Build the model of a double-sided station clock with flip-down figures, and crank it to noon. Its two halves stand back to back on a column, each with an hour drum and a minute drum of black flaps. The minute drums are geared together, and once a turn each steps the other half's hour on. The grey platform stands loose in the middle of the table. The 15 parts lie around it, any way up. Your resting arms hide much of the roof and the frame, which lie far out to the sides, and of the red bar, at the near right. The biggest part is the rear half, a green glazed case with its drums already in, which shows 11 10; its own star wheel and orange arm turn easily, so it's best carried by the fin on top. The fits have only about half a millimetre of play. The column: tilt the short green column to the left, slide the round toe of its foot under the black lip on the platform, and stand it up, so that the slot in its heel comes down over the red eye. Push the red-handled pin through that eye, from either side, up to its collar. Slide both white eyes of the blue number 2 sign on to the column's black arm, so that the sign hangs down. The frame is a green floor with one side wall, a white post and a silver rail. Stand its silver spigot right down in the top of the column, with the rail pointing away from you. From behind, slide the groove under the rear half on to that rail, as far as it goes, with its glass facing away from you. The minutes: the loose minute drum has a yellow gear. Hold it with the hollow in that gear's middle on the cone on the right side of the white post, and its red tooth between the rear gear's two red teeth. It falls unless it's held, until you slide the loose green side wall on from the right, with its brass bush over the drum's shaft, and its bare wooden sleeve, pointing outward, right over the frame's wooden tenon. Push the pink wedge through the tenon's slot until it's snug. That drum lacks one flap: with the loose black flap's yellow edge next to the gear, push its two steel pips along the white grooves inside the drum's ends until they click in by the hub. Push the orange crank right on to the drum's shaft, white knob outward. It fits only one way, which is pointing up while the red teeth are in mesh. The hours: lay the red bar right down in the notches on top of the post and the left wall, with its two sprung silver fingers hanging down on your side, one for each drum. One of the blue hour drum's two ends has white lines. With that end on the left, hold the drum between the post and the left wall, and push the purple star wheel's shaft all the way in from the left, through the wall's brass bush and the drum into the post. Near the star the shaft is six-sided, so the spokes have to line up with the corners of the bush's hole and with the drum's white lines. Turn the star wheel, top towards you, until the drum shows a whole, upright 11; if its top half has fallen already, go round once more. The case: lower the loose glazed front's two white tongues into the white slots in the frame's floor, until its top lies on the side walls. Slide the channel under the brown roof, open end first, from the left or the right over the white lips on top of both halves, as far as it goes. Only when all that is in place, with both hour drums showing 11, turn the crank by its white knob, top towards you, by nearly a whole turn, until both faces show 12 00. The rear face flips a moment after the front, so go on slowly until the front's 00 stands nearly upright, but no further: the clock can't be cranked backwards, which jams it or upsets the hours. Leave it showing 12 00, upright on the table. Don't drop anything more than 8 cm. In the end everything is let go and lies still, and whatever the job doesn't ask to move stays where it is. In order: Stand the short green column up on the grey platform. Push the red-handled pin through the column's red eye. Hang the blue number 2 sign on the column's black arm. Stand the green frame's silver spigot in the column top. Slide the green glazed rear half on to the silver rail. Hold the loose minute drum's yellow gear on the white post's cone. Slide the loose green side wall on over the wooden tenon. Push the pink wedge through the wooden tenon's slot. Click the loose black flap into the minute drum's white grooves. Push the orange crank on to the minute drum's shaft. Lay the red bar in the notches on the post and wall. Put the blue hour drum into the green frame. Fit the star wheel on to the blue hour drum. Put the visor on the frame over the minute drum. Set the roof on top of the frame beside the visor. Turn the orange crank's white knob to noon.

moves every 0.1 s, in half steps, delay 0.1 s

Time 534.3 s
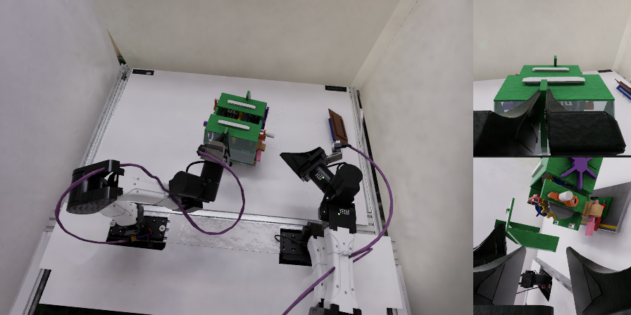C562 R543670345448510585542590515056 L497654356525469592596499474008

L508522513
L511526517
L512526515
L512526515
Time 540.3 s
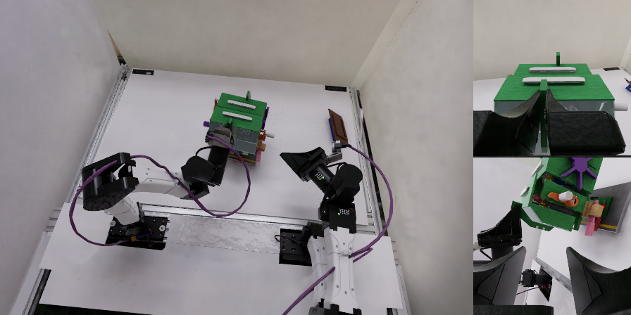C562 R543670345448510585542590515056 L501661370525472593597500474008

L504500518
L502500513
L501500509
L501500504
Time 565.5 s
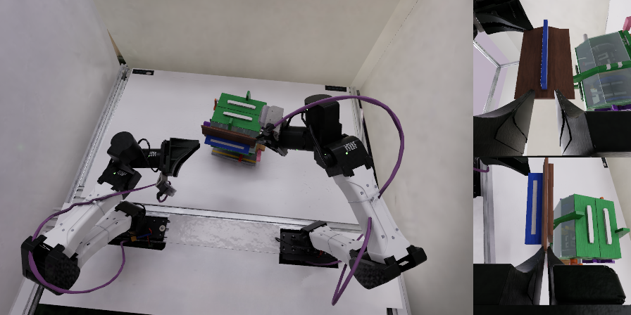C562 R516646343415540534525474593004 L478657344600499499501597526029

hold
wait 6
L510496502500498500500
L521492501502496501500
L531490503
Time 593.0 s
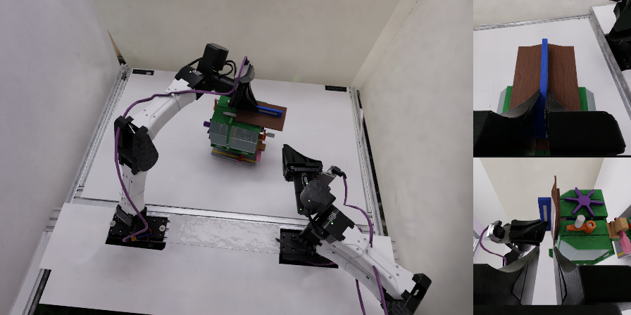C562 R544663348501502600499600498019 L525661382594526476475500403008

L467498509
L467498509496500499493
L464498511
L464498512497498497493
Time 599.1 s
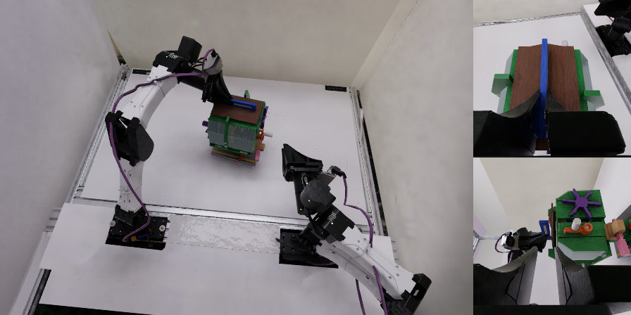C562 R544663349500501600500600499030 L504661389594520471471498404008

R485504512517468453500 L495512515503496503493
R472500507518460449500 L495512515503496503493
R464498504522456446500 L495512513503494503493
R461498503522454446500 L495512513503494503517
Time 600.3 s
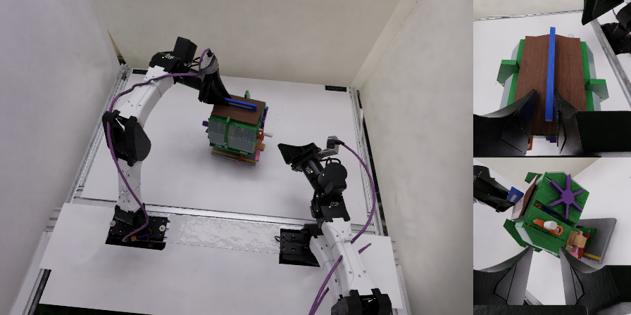C562 R543673356460502591557579523037 L500663392595521476476497403024

R478458503539458446500 L468480506506490502500
R482464504539460446500 L477450498523490502500
R483468505536460447500 L482422491539486503500
R487472502530470458500 L489420490538488501500
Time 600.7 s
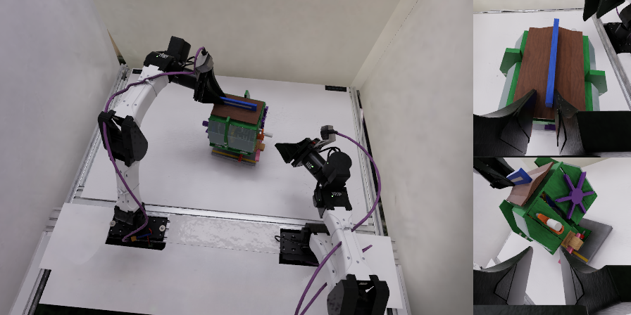C562 R541672357445504583567562541037 L496663393595524480481496402025

R489478502528470459500 L482432472547488498500
R490488503524470456500 L478452456553488494500
R494488506523468453500 L466472435556488492500
R495488507523468453500 L463468427560488488500
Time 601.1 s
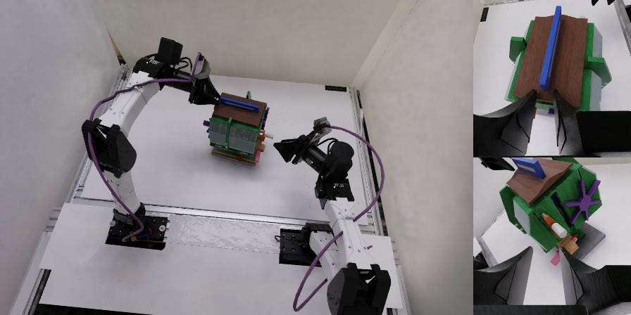C562 R539671358435508576570544556037 L492663390595532494489512401024

R497496503520474463500 L472458441553492487500
R496504501518474462500 L474466444552492487500
R496502501519474460500 L474476444551492489500
R497492503517476466500 L477488445542494490500
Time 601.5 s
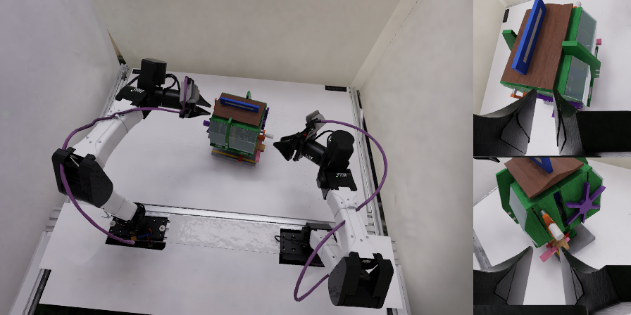C562 R539672360429516568570527566037 L484664381595531509497534406024

R496494505518474462500 L478484443548492490500
R492502504517470459500 L479484446555490488500
R490504503519466454500 L482510438559488489500
R489504502520464452500 L488512438562488488500
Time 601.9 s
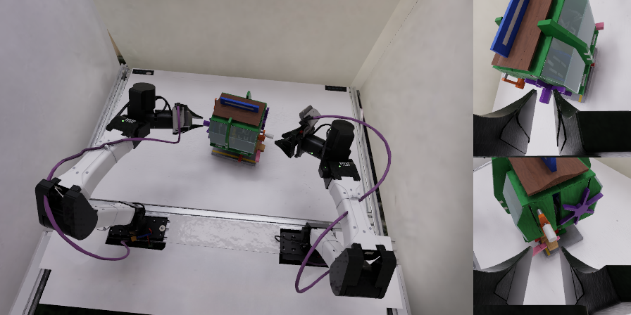C562 R539672362426525563567510574037 L477670373593528523506551414024

R491506501518464451500 L497506448564488489500
R492506499516468455500 L500498460560490488500
R496506499514472462500 L502488471553490489500
R499508497512478468500 L500480477548492490500
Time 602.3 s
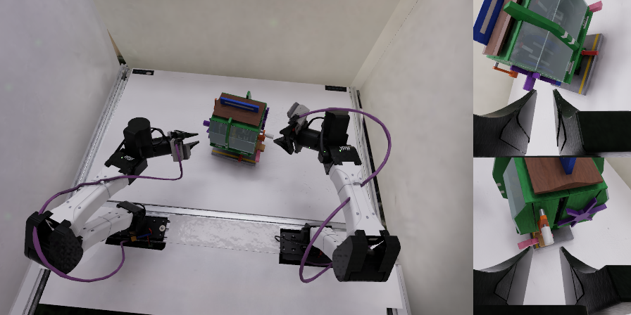C562 R537673364424536554554490584037 L474679364591521536513569428024

R501506498509482474500 L504476478542496490500
R500502500508484477500 L504476478537498492500
R500498500507486479500 L506476479531500492500
R499494502508488484500 L508476477528502493500
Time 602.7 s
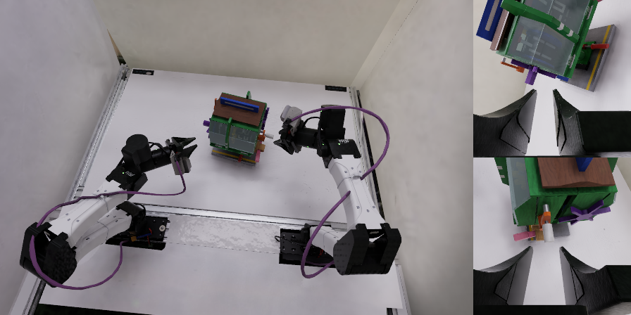C562 R538675364425544549545481587037 L472681362589513544518578441024

R499494502507490486500 L508480477524502492500
R499494502507492488500 L508480477522504493500
R498496506508486477500 L511476481517506493500
R497496509512478466500 L512470483515508495500
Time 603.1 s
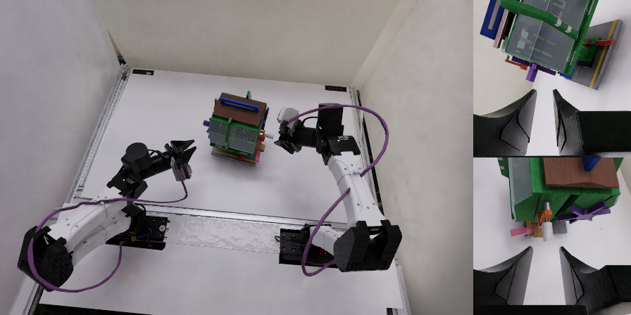C562 R538675364426548547540476588037 L471683361587510548520582447024

R497494508510480472500 L517470483513510494500
R501498503507486481500 L518474481510510495500
R504500495503494491500 L518474481510512495500
R501496496502496494500 L518476481508512495500
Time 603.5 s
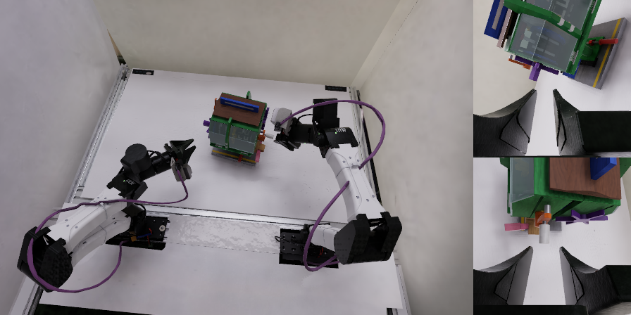C562 R537676365429555544530468590037 L471682361587508549521584449024

R501492498 L514478484508510496500
R499492497 L510484489505508498500
R499490497 L507492492503506499500
R498492499 L504494495
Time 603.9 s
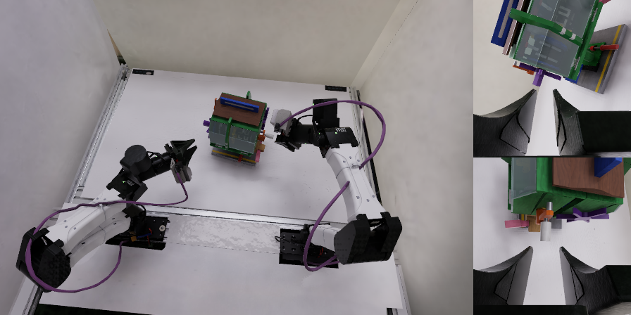C562 R538676365429556543529467590037 L472680359588506547521585451024

R498496499 L503496497
hold
hold
hold
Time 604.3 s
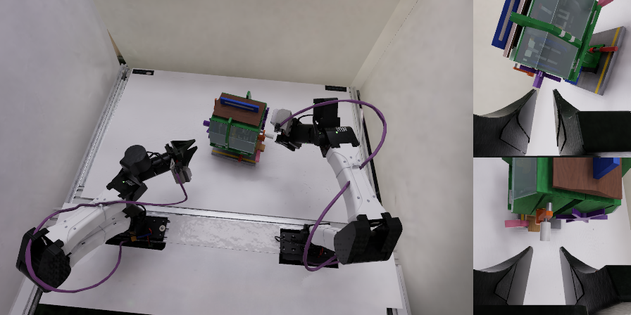C562 R538675365429556543528466590037 L473680359589505546520585451024

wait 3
R487506506501498504500
R480512510502498505500
R474518512502498507500
R479520512502500507500
R483526511500502506500
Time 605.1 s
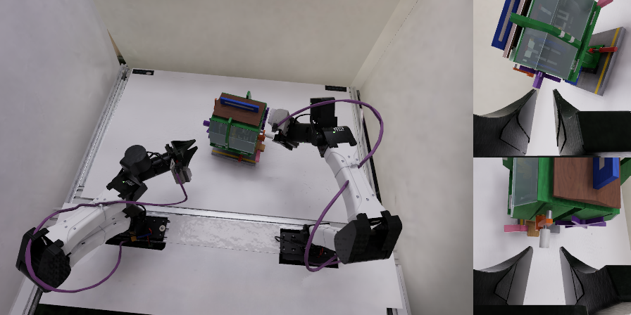C562 R535675366428555543526465590037 L473680359589505546520585451024

R486526510498504506500
R485526512
R485526512497504503500
R487528512497504503500
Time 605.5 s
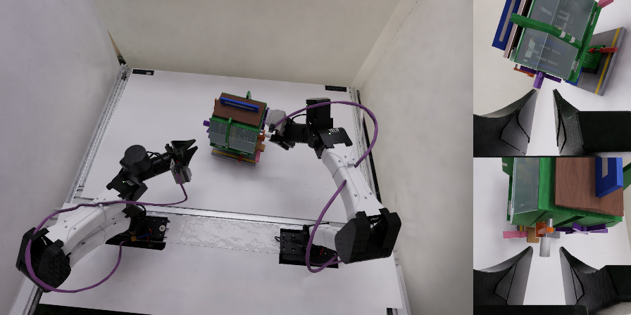C562 R532676367426553542526464590037 L473679359589505546520585451024

R495528509497506501500
R500526506497506501500
R504522506496508499500
R505518504498506499500
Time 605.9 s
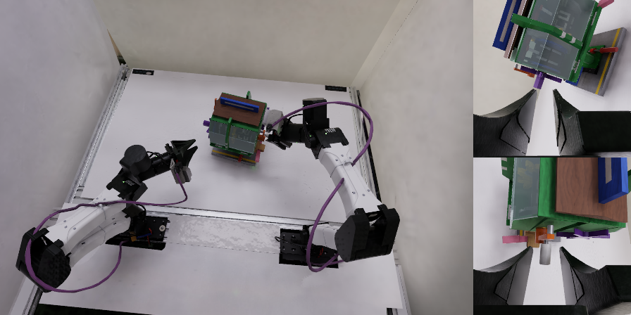C562 R530678368426552542526465590037 L473679359589505546520585452024

R505518504496506499500
R505518504496506499500
R506516502496506499500
R504514501
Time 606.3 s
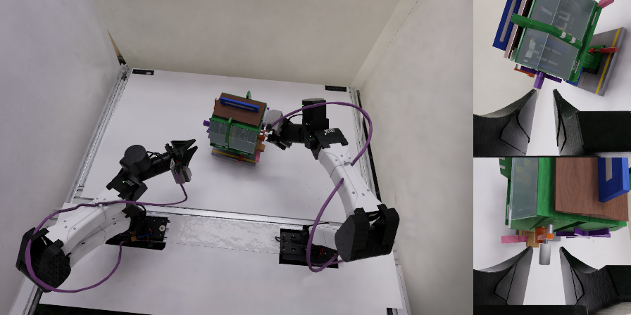C562 R531679368427553543527465590037 L473679359589505546520585452024

R502508501
hold
hold
hold
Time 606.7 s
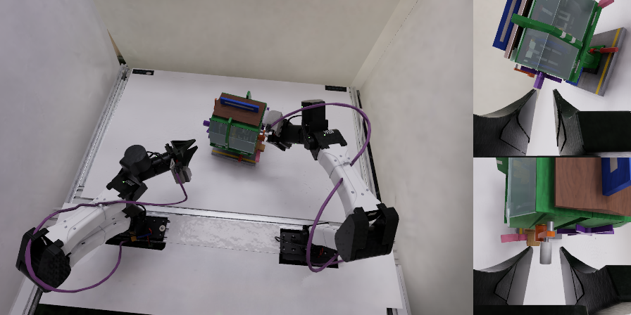C562 R531680368428554543528466590037 L473679359589505546520585452024

hold
R500500500500498500462
R500500500500498500462
R500500500500498500477
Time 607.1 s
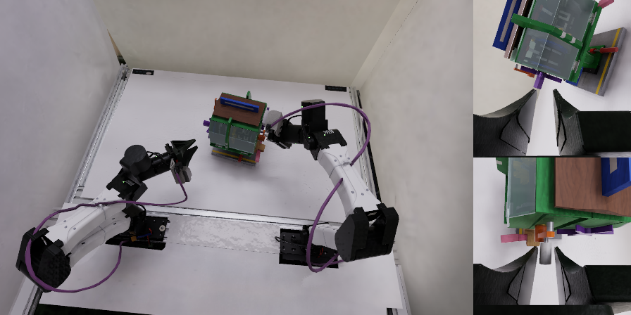C562 R531680368428554543528466590019 L473679359589505546520585452024

R500500500500500500487
R500498500500500500487
R500498500499500502487
hold
R500498500
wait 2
R496500492
R494502487
R493502485
R493504478
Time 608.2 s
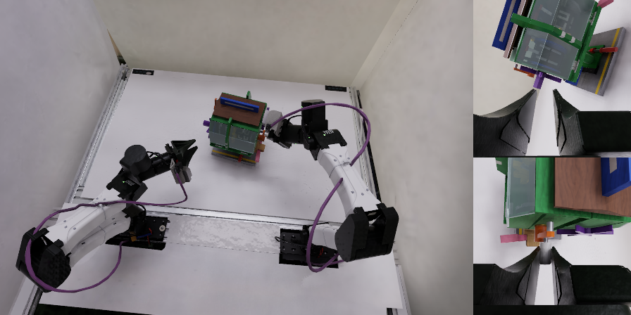C562 R531680368428553544528466589014 L473679359589505546520585451024

R492508474
R491508473
R491512471
R492514474
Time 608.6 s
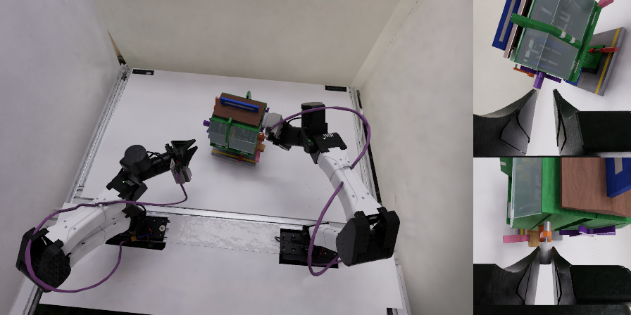C562 R531680367427552544528465589014 L473679359589505546520585451024

R494516476
R493518478
R494520481
R495520483
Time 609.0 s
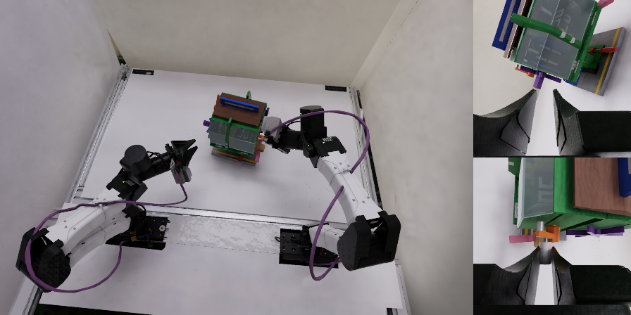C562 R530682364426552543528466590014 L473679359589505546520585451024

R496518488
R498516493
R499512496
R501510498506504500490
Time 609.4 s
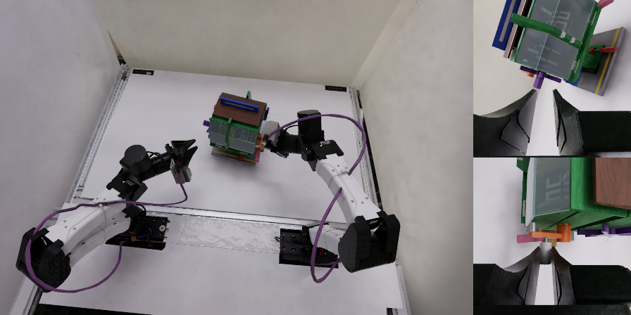C562 R529686362426554541527468591014 L473679359589505546520585451024

R501508498506504500490
R501508498504504499490
R502508501
R501512503
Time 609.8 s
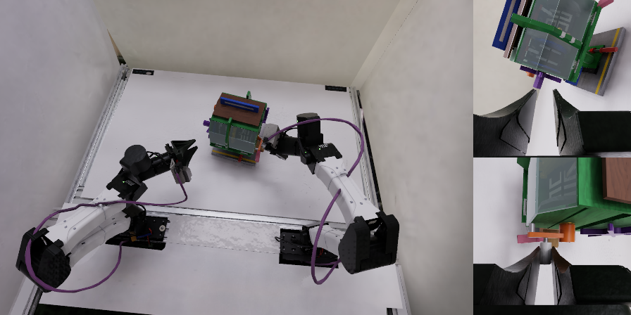C562 R529688362426553542528467590014 L473679359589505546520585451024

R501512503
R502516505
R504516508
R504518508
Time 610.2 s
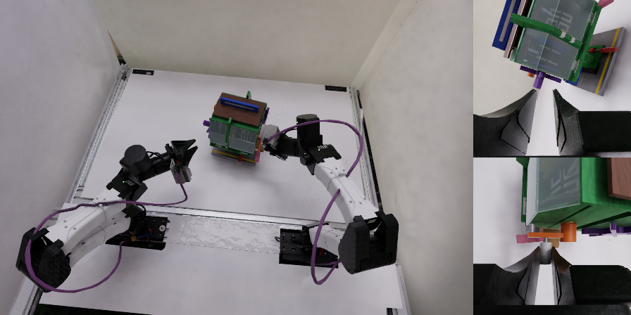C562 R529689362426553542528467590014 L473679359589505546520585451024

R505518510
R506518513
R506516513
R505516515
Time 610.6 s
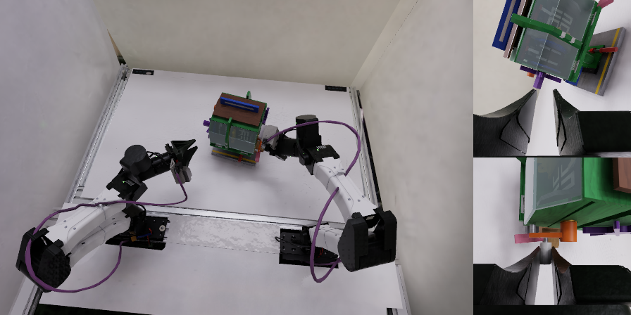C562 R529691363427553543529467590014 L473679359589505546520585451024

R505514517
R503512516
R505510517
R505506517
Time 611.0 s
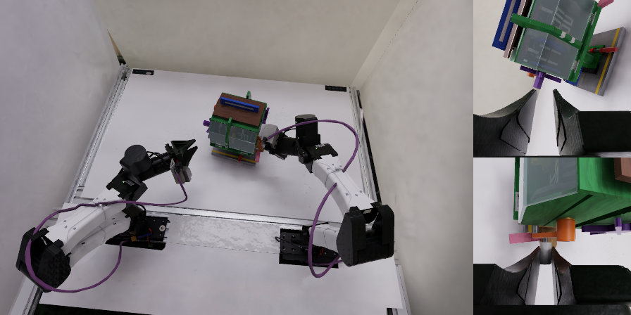C562 R530693365427554543529468590014 L473679359589505546520585451024

R505504517
R504502518
R504500518
R505498517
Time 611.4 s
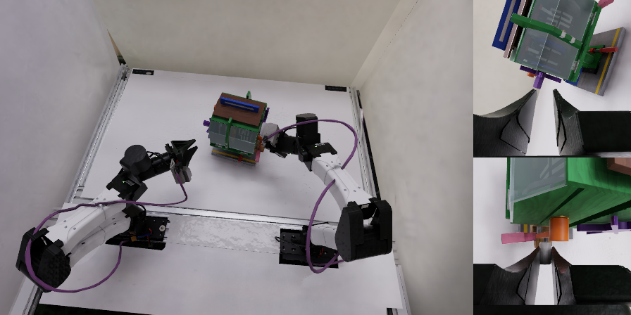C562 R530694368427553544530467590014 L473679359589505546520585451024

R505496517
R504492518
R504492518
R504488518
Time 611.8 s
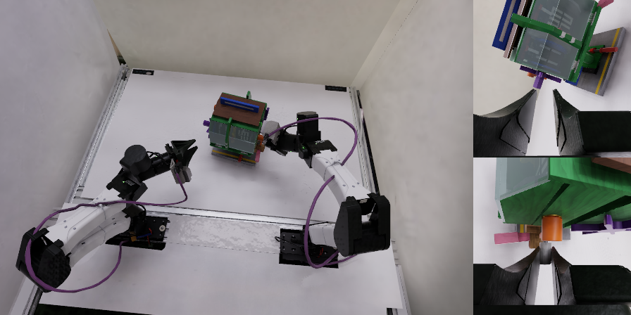C562 R531694370427553543530467590014 L473679359589505546520585451024

R505486517
R505486517
R507482517505498498490
R506478519505498498490
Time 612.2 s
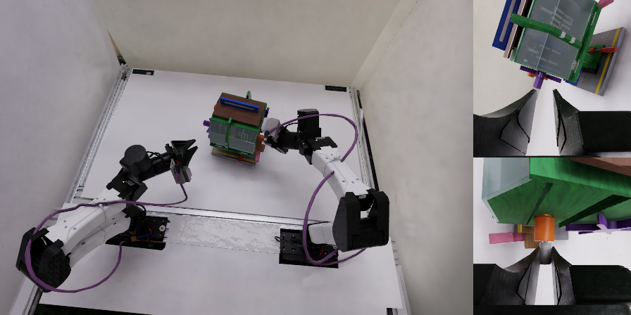C562 R531694371427553543530469590014 L473679359589505546520585451024

R506476519506498496490
R507472522508498496490
R507468522508498496490
R507466522509498499490
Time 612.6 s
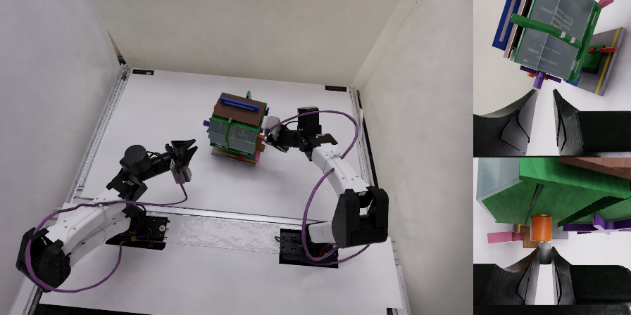C562 R532694372427554541529470591014 L473679359589505546520585451024

R505466521511500500490
R504468518511500500490
R505468517513500500490
R505468517513500500490
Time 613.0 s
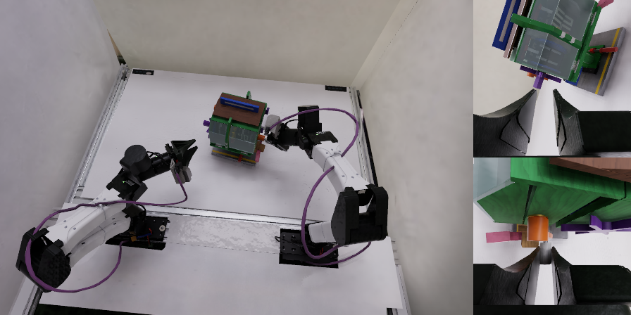C562 R532693372427555540528471591014 L473679359589505546520585451024

R505468517513500500490
R503470516511500500490
R502472513511500500490
R499480508508498501490
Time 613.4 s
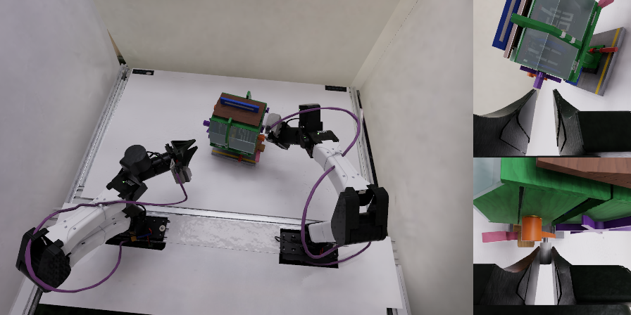C562 R533691374427554542529468590014 L473679359589505546520585451024

R497492501
R496496499
R497496497
R497496497
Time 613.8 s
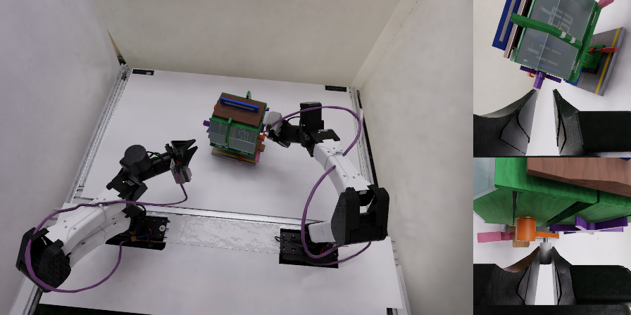C562 R533690375427553543529466590014 L473679359589505546520585451024

R497496497
R497496497
R497496497
R497496497
R497496497
R497496497
R497498497
R496498499
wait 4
R498496499500500500490
R500492500
R500490500
R502486501501502498490
R501484503
R501480503
R503478503
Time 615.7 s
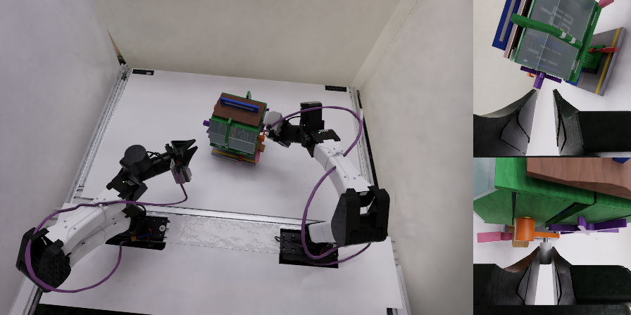C562 R533689375427553544529466589014 L473679359589505546520585451024

R504478501
R504478501
R504478499
R503476499
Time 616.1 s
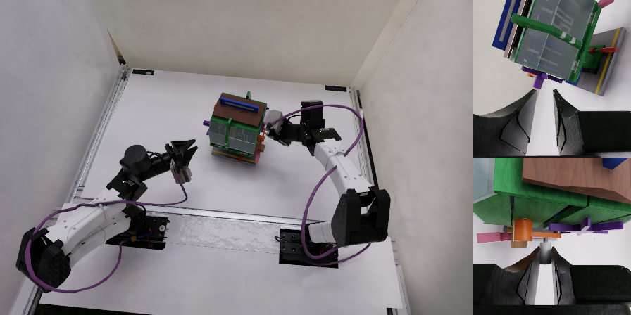C562 R533688375427553544529465589014 L473679359589505546520585451024

R503476497
R501474496
R502476494
R500478494
